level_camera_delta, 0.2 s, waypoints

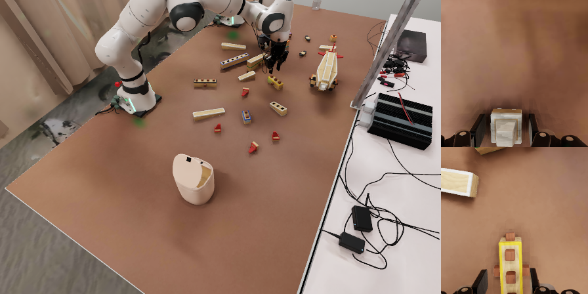R 265 765 1125, 1 100 0, 85 -1 53, 49. L 265 835 1500, 0 100 0, -71 0 -70, 50. Camera 848, -3 78 62, 100 3 0

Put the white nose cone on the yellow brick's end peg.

R500500500500500500501 L499497501500500500499
